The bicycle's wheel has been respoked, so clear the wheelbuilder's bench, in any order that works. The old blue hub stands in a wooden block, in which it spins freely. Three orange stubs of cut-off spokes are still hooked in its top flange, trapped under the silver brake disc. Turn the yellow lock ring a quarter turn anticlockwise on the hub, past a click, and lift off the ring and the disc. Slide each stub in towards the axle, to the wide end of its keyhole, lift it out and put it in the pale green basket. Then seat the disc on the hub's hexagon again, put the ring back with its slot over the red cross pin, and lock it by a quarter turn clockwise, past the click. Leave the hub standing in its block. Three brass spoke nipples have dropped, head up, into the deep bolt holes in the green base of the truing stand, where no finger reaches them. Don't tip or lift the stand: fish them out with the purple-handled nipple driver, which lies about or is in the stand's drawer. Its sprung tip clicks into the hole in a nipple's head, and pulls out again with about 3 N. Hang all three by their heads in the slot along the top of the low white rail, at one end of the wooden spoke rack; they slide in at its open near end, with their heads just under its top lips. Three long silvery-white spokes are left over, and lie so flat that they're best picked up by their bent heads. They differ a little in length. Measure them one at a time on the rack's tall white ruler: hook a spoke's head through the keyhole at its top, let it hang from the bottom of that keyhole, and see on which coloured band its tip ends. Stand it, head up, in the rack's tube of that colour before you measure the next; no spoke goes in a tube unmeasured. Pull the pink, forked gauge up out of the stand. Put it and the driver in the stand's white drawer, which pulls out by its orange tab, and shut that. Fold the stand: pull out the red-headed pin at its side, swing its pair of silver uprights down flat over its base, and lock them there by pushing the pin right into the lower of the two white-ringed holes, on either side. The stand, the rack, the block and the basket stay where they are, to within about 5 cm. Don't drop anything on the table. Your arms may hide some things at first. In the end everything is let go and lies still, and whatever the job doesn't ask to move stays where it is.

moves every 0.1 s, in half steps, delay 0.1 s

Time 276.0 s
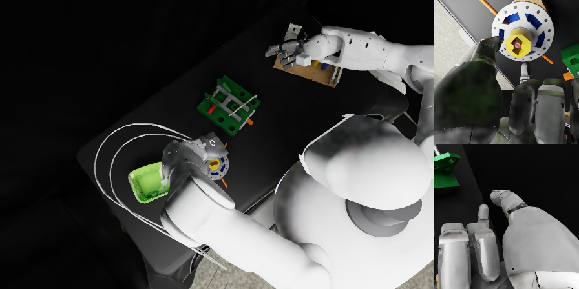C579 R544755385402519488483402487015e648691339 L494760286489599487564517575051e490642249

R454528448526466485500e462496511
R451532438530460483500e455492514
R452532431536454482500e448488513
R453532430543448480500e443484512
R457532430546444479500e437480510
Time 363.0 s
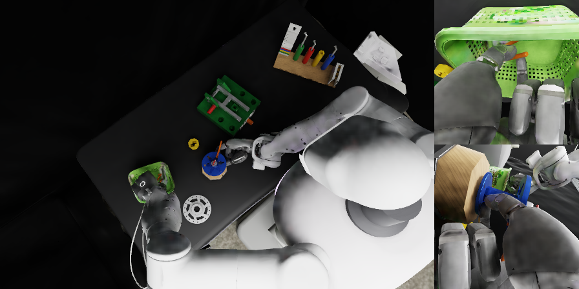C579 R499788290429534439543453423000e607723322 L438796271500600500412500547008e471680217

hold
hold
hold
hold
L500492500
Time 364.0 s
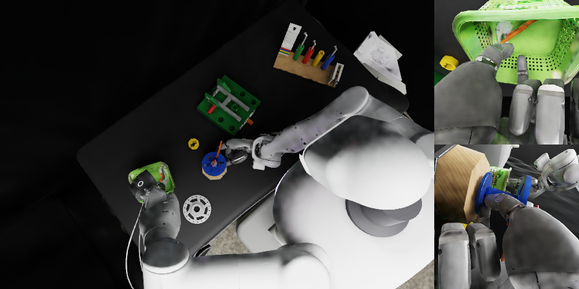C579 R499788290429534439543453423000e607723322 L438784271500600500411500546013e471672212

L496434502
L496442502
L497468500
L497492500
hold
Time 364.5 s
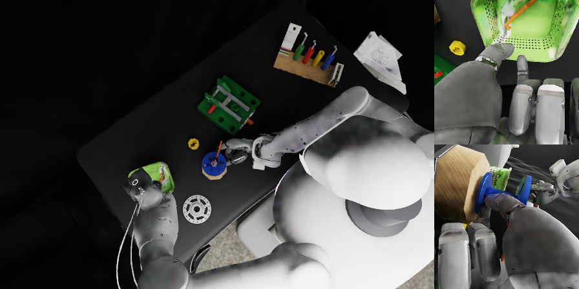C579 R499788290429534439543453423000e607723322 L437773271500600500411500546013e472665205

hold
L504500505e500498507
L513500520496498495500e499494522
L526498539491496488500e498490543
L542498557488498483500e500488563
L564498571487498478500e504486578
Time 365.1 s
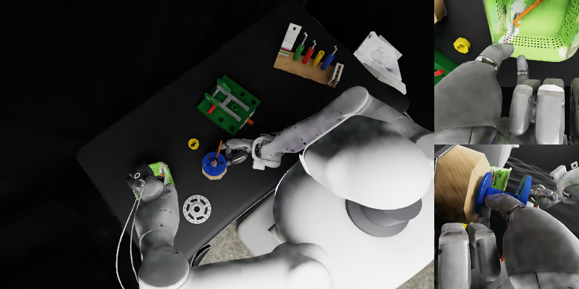C579 R499788290429534439543453423000e607723322 L442773278506600496411508544013e472663212

L587500580486498475500e510488587
L608500583484500471500e516492592
L624500581482502467500e523494592
L635500574484504468500e528498589
L636500559486504469500e531500578
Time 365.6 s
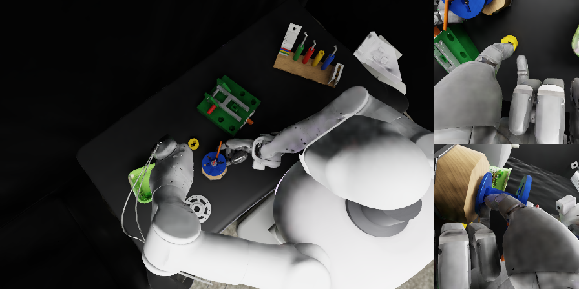C579 R499788290429534439543453423000e607723322 L470772299534592482417538540013e476661234

L621498546486504472500e529502564
L596498532488504479500e524504548
L560498517494502488500e516502529
L521500506e506500509
hold
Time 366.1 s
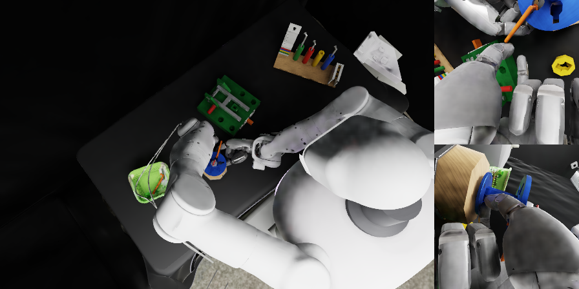C579 R499788290429534439543453423000e607723322 L494771308550582473427557537013e481661248

hold
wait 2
L515514494500496500500e499506502
L539536482500484500500e497516500
L542538477500482500500e497518500
L520516487500492500500e498508499
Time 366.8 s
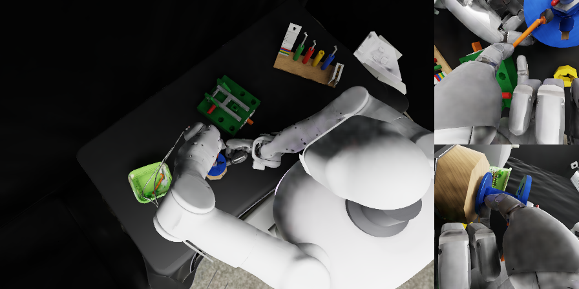C579 R499788290429534439543453423000e607723322 L499776306552582477424557532013e481663248

L504502498
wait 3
L502502501
L502504501499502502500
L502502501499502502485e512492517
L501500498499502502485e510492513
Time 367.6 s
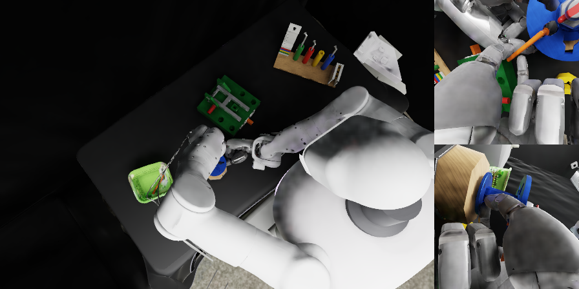C579 R499788290429534439543453423000e607723322 L501778305552582477424557531009e481664249

L500500503
L499500502
hold
L498500496
L498500493
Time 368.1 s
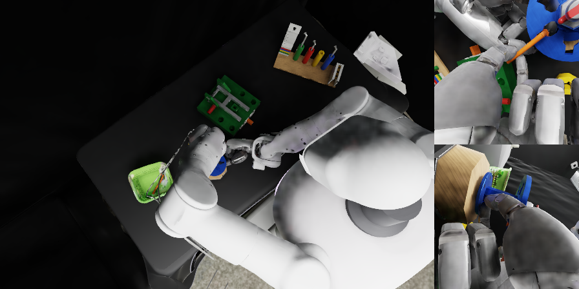C579 R499788290429534439543453423000e607723322 L501778305551582476424557531004e483663250

L496498492
L496496492e512480511
L496496495e515478516
L500494497
L499494494
